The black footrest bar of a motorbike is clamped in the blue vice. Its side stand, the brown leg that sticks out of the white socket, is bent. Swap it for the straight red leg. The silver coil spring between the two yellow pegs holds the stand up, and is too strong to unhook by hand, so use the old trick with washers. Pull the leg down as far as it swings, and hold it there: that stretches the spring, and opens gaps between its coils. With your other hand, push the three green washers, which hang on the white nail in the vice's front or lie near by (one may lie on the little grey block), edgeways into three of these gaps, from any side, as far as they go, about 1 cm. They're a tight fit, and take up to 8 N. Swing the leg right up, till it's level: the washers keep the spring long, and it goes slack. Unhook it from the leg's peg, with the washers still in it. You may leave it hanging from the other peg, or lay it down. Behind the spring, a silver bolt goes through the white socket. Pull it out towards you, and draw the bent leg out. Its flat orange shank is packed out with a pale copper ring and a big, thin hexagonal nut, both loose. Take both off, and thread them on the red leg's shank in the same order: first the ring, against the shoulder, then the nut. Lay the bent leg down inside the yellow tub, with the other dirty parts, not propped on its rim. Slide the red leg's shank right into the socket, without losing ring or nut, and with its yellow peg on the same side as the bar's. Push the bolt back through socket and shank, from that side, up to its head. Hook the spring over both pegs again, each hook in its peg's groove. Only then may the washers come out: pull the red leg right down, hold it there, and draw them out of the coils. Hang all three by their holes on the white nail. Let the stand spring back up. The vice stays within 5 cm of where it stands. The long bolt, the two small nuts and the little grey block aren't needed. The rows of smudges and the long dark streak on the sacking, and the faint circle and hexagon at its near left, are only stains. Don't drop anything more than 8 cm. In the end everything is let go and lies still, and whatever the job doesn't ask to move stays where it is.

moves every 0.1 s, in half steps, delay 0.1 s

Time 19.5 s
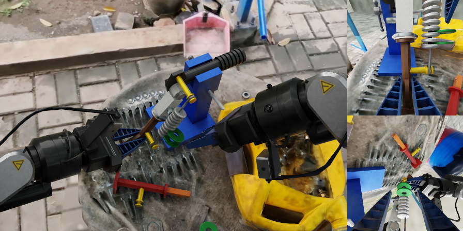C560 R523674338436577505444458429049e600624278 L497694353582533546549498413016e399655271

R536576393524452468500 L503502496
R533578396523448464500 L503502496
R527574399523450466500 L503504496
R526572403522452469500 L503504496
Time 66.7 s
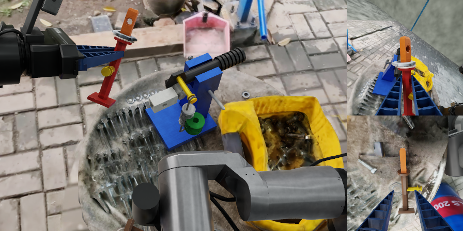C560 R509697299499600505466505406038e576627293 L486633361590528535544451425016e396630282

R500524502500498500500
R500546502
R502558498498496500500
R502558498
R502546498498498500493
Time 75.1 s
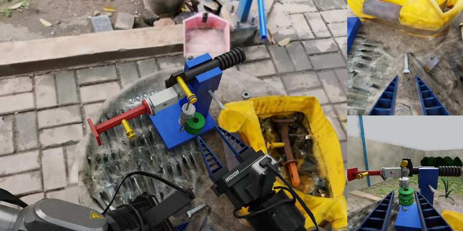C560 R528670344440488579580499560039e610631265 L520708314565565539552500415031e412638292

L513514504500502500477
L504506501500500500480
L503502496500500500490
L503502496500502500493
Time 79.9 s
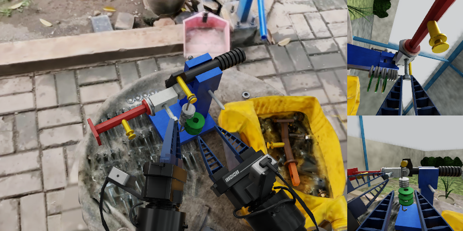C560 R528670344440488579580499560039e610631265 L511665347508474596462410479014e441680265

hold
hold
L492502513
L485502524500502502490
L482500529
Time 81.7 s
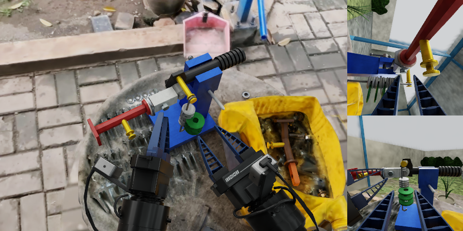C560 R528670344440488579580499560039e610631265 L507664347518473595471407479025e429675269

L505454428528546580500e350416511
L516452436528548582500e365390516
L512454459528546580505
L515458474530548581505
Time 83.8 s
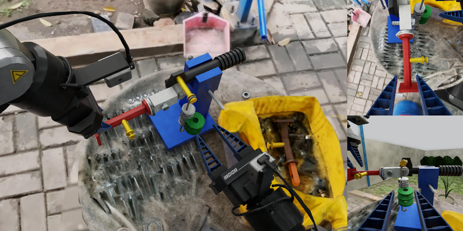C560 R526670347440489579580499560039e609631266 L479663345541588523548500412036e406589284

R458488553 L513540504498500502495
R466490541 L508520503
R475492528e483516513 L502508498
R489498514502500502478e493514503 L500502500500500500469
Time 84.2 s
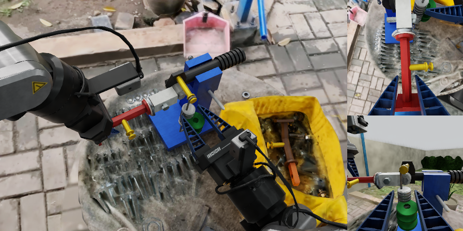C560 R519668355440489579579500561039e604633272 L482669345541589522548500412031e409591287

R497498506500502502478 L500502500500500500469
R500502500500502500487 L500502498500500500483
R500502500500500500491 L500502498500500500486
R500502500500500500491 L500502498500500500486
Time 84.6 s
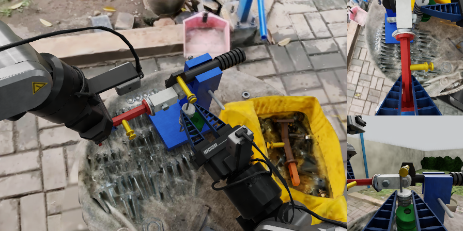C560 R518668356440488579580500560027e603635272 L482669346541589522548500412016e409591287

R500502500500500500491 L500502498500500500486
R493500495480502519490 L500498498497500504490
R486498487461504537490 L500492498497500508490
R483494483452500548490 L500490500496502509490
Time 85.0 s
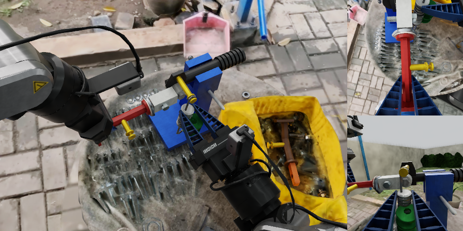C560 R517668356442490581580513559027e604635272 L482669345539590522548500412016e409591287

R483492483452498550490 L502488500497502508490e514504511
R484488485456496551490 L502494500e505508507
R484486485458494553490e511510482 L504498499
R486482487459494556490e510518477
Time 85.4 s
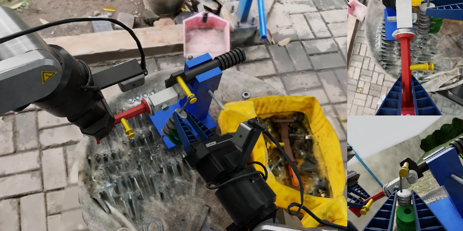C560 R513666352442496582565559548027e605634270 L481667345535592520548500412016e412591289

R488480490461496558490
R491482492468498551490
R491484494474498544490
R492486497479498537490
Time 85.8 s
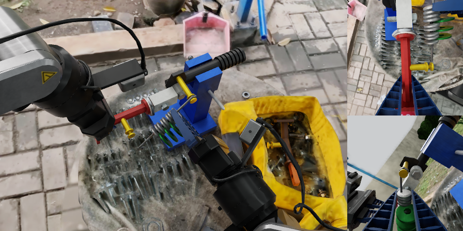C560 R511662350442495581534589531027e607637267 L481667345535592520548500412016e412591289

R494488497482500531490
R496488497485500528490
R496488497484500530490
R496488499484500530490e498522487
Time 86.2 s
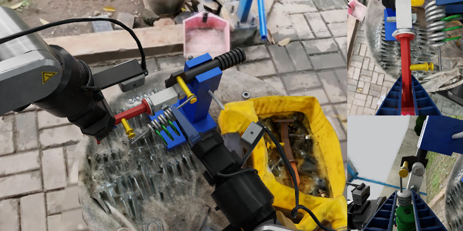C560 R510660350443492582513597519027e606639266 L481667345535592520548500412016e412591289

R496488499485500528490e498524487
R496492501491508517490
R495498505499516506490
R491498504500518502490
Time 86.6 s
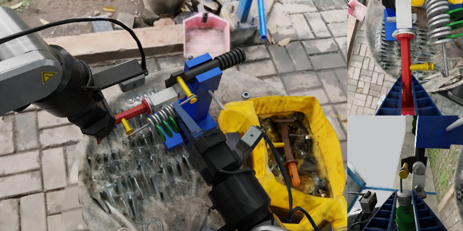C560 R510658350448490585500599511027e605643265 L482667345535592520548500412016e412591289

R491500502500518502490
R492498501500508502490
R492500499
hold
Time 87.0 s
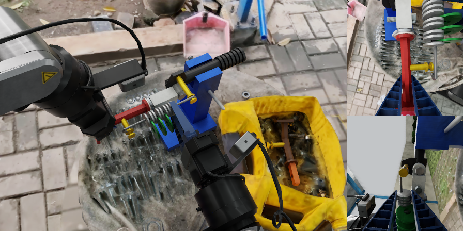C560 R509658351456490589500599511027e601647267 L482667345535592520548500412016e412591289

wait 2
R498502500503500496490
R498504498503500492490
R498504498506500491490
R498504500506500491490
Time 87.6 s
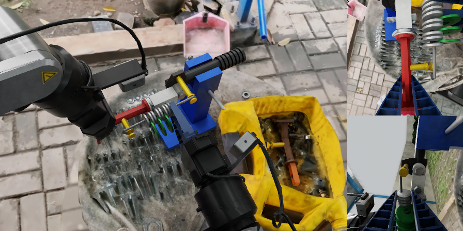C560 R509658351456490589503599513027e601647267 L482667345535592520548500412016e412591289

R498504500506500489490
R498504500506498489490
R500504500506498489490
R500504500506500489490
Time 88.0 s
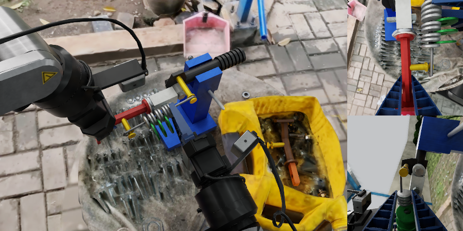C560 R509659351455489588510598517027e601647267 L482667345535592520548500412016e412591289

R500502500503500494514
R498500500500500498511
R498500500500500500508
hold
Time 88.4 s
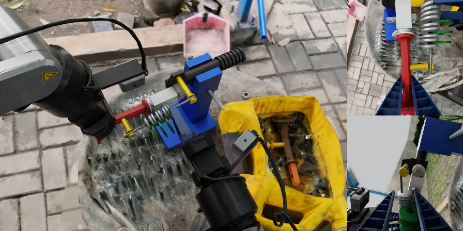C560 R509659351454489588514597519037e602646267 L482667345535592520548500412016e412591289

hold
hold
R513504476
R525508452
R531512445
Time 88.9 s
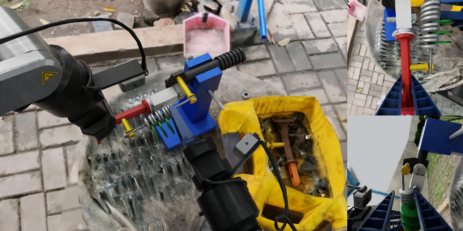C560 R511659348454489588513597520037e603646266 L482667345535592520548500412016e412591289

R530512447
R518508469e518504467
R508506489e508506481
hold
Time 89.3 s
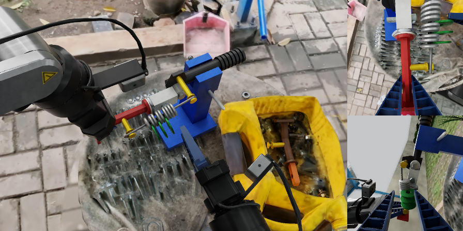C560 R515661340454489588514597519037e607646259 L482667345535592520548500412016e412591289

hold
hold
L502520500506500487490
L506540501515500474490
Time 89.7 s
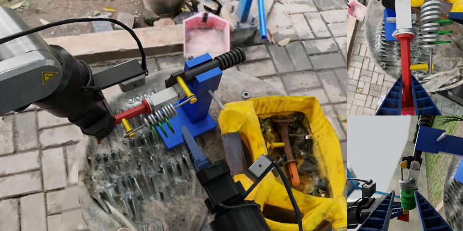C560 R515661340454489588513597519037e607646259 L482668345537591520547500412016e410592288

L503550505518500469490
L503550505516498468490
L507550507516498468490
L508550510516498468490
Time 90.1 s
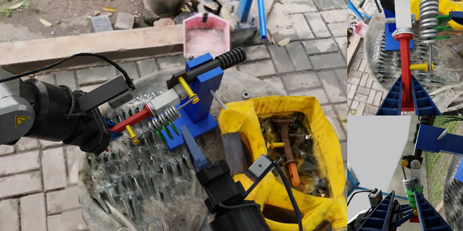C560 R515661340454489588514597519037e607646259 L485676346556577530547501412016e401600284

L510548510516498470490
L510546510516498470490
R519494516488524508500 L510540510513498474490e474590487
R539488532478546518500 L511536508508498477490
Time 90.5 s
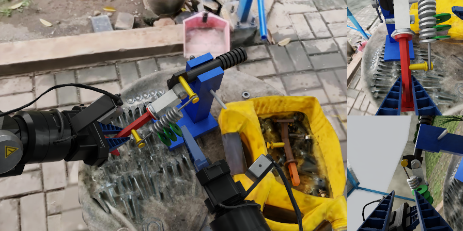C560 R517661341458491590514598517037e606647260 L488684348571559539547502412016e395613282

R539482532462554540500 L511532508508498479490
R543486534452556552500 L511530508508498481490
R528486525448546564506e420554538 L512530510508498481490
R519492518445536569506e425544531 L512530510508498479490
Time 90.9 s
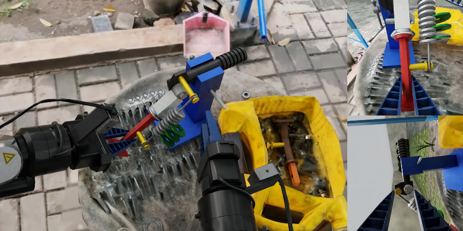C560 R526661347495514599487598485038e595656266 L491689350579544543547502412016e393632278

R514502511442528573506 L515530509508498477490
R509504506443524577500 L517528509508498477490
R504506503444518575500 L518528511508498477490
R500510500442514575500 L520526512508498477490
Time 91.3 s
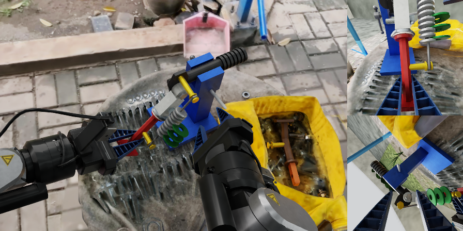C560 R528663348494554584438564454045e584662271 L495693352585528546547502412016e398654271

R494512497440510574500 L511518506503498486490
R489514496439506576500e503492507 L502512500
R483514493439496576506e519490497 L496508499
R487514494442488575506 L496508501
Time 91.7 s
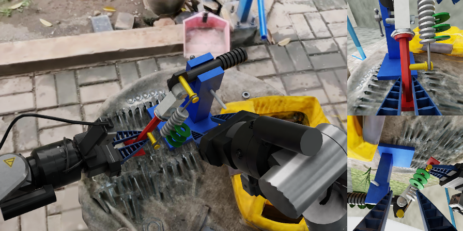C560 R524667346460574554419500441046e581663273 L498695353586519547548501412016e404664267

R485510495456484565500 L496508501
R482506497469484555500e509500494 L496508499
R490504498484490530500e515494495 L496508499
R506508501493500505500 L496508499
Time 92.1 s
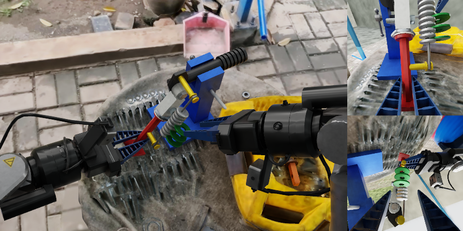C560 R521668344426561528437452439051e582663272 L498695353586519547547500412016e404664267

L496508501
L496508501
L496506499
L496506499
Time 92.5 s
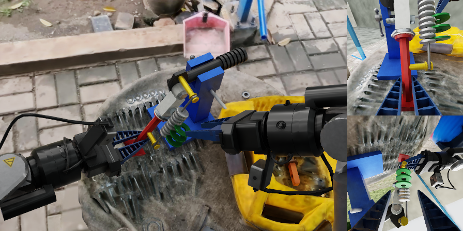C560 R521668344426561527437451440051e583662272 L498695353586519547548500412016e404664267

L496508499
L496508499
L496506499
L496506499
L496506499
L496506499
L496506499
R484516507500498502500 L496506499
R471532515 L496506501
R468530510 L496506501
R475520505e500498502 L498506500
R487510504498498502474e508494501 L498506500
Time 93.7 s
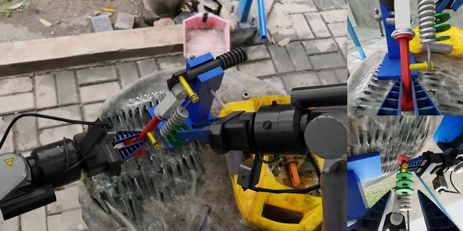C560 R516673346425560527438450439051e580663272 L498695353586519547548500412016e404664267

R500506502498500500474 L496506499
R502500502500500500485 L496506499
R500500502500500500489 L498506500
R500500500500500500489 L498506500
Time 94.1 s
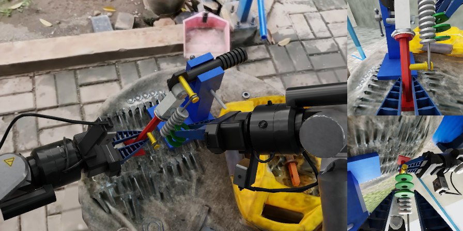C560 R516674347425561526438450439037e581663272 L498695353586519547548500412016e404664267

R500500502500500500489 L496506499
R507500493 L496506499
R515502486 L498506500
R527504474504498499490 L498506500
R536506470509494496490 L498506500
R537502478535476478490 L496506499
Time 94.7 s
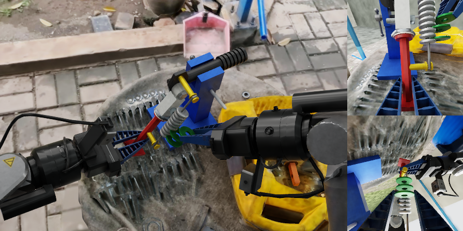C560 R519674343425561526439452437037e584663270 L498695353586519547548500412016e404664267

R535498488558462462490e544480484 L496506499
R532494494567450455490e546468492 L498506500
R533496496566442453490 L498506500
R530492501563438455490 L498506500
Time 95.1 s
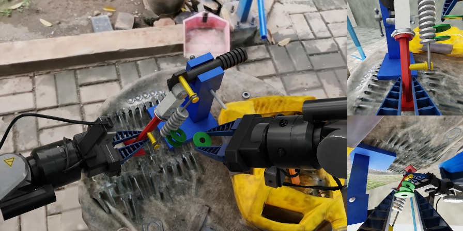C560 R526674341434568531456498410037e591659267 L498695353586519547548500412016e404664267

R527490507561436454490 L498506500
R526492511559434454490 L498506500
R526492513559432456490 L498506500
R525494517559430458490 L498506500
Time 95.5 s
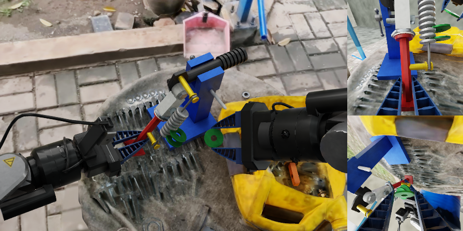C560 R532672342442574533511547413037e596653269 L498695353586519547548500412016e404664267

R523494520556430460490 L498506500
R520496524556430460490 L498506500
R520496526558430460490 L498506500
R519500528560432460490 L498506500
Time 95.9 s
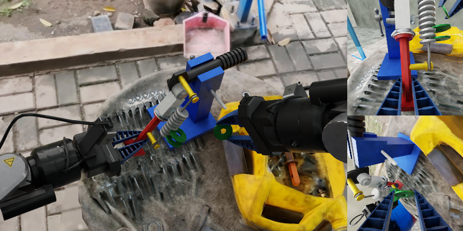C560 R536671346447576537565565460037e598648271 L498695353586519547548500412016e404664267

R519502530561434458490 L498506500
R517508530561440456490 L498506500
R515510531563444459490 L498506500
R505512529546460470490 L498506500
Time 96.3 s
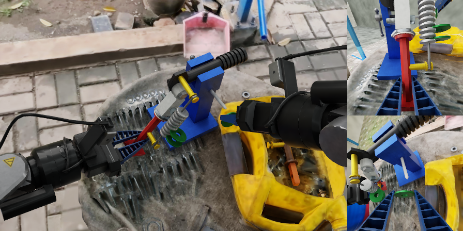C560 R540671353451573547587543524037e600646269 L498695353586519547548500412016e404664267

R499514528528478481490 L498506500
R495506517514490490490 L498506500
R497504506 L498506500
L498506500
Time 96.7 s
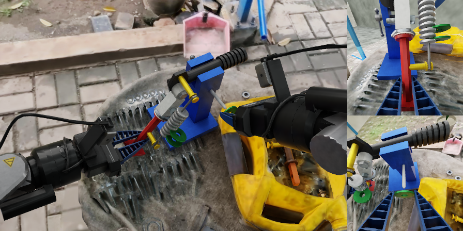C560 R540673358453570553586526543037e601648268 L498695353586519547548500412016e404664267

L498506500
L498506500
L498506500
L498506500
L498506500
L498506500
L498506500
L498506500
L498506500
L498506500
R497500504500500502490 L498506500
R494500509502502502490 L498506500
R492500513 L498506500
R491502515 L498506500
